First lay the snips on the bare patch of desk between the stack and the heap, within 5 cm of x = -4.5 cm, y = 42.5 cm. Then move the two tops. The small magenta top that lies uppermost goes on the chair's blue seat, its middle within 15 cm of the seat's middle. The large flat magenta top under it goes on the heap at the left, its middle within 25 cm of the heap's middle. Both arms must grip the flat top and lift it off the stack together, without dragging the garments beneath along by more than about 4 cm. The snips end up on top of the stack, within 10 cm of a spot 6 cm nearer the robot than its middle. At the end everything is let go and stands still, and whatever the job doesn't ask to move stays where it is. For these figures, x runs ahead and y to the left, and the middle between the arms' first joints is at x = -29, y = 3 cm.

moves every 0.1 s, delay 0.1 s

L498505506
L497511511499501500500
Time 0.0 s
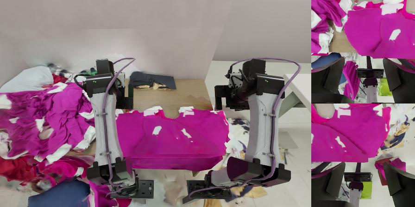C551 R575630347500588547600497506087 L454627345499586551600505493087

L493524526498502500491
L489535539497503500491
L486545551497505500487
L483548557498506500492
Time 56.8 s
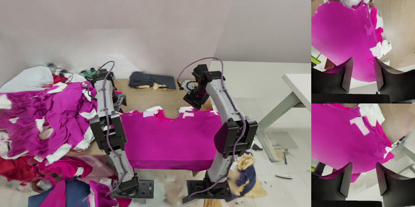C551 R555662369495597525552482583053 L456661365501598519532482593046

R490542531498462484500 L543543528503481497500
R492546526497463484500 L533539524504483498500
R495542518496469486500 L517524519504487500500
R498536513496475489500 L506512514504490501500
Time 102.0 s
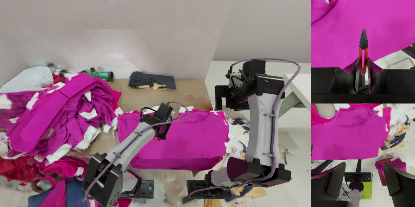C551 R574630347499588548600498506085 L507676338524588542584502446016

L541532522507493498490
L528532521507493498490
L519533518507494498490
L508530513506495498490
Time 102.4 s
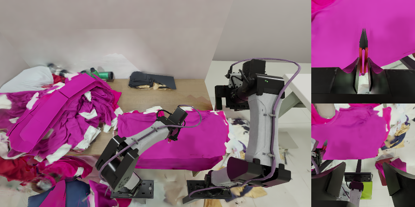C551 R574630347499588548600498506085 L518684340524587543585503448016

L502527510505496499490
L501520509504497499490
L501516509504498500490
L499513507504498500490
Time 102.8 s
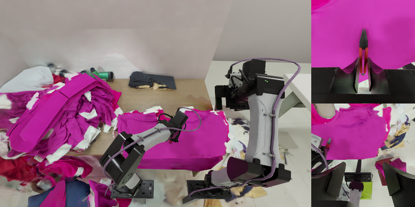C551 R574630347499588548600498506085 L519690341524586545586503450016

L498511505503499501490
L497510504
L497509504
L497509504
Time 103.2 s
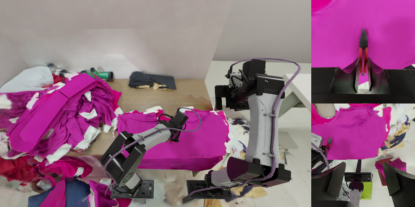C551 R574630347499588548600498506085 L520690342524585547586503450016

L497509503
L498506502
L499502502
hold
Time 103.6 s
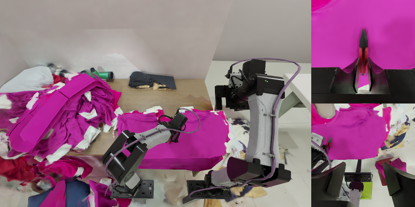C551 R574630347499588548600498506085 L519693343523585548587504451016

hold
hold
hold
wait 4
L499501499499500500525
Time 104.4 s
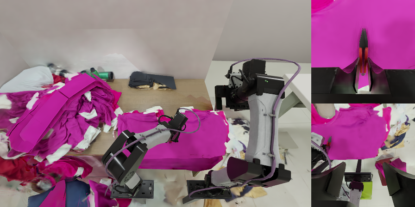C551 R574630347499588548600498506085 L519693343523584548587504451016

L499501499499500500525
L499501499499500500520
hold
hold
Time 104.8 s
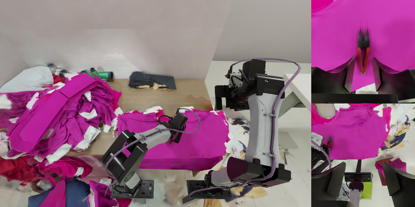C551 R574630347499588548600498506085 L519693343523584548587504451040

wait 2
L500494498
L499487497
L496470495
L495450495
L490429494502500498500
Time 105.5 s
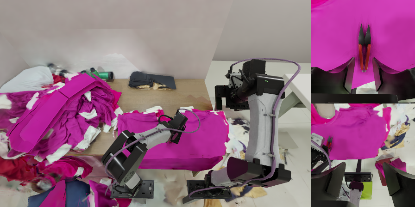C551 R574630347499588548600498506085 L518691341521586546587505451040

L484417493503500497500
L475420489
L468427485
L471445483497501501500
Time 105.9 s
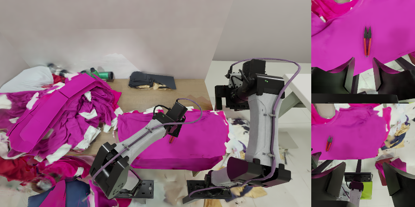C551 R574630347499588548600498506085 L514668342524583551587505451040

L476459483496501501500
L485476485497501501500
L491484489
L496486493
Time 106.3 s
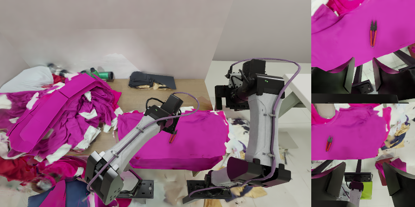C551 R574630347499588548600498506085 L508659339520585548587506451040

L498485496501501497500
L499484498502501496500
L500484499502501496500
L500485500503500496500
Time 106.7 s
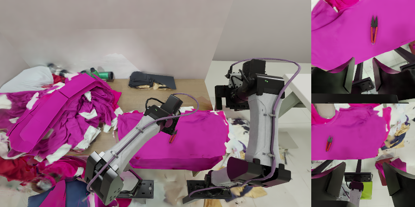C551 R574630347499588548600498506085 L507658338521586547587506451040

L501489500502500498500
L500496500
hold
L500502500
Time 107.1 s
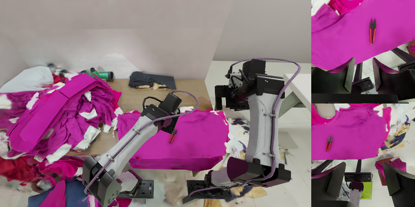C551 R574630347499588548600498506085 L507654338523584549587505451040

L500502500
hold
L500502501
hold
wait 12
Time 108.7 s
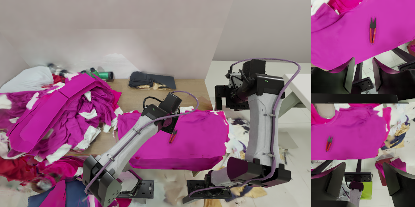C551 R574630347499588548600498506085 L507655338523585548587505451040

hold
hold
hold
hold
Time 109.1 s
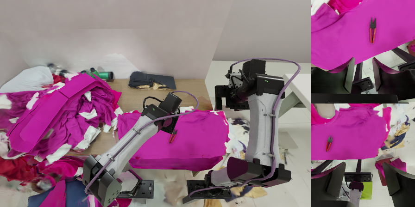C551 R574630347499588548600498506085 L507655338523585548587505451040

done
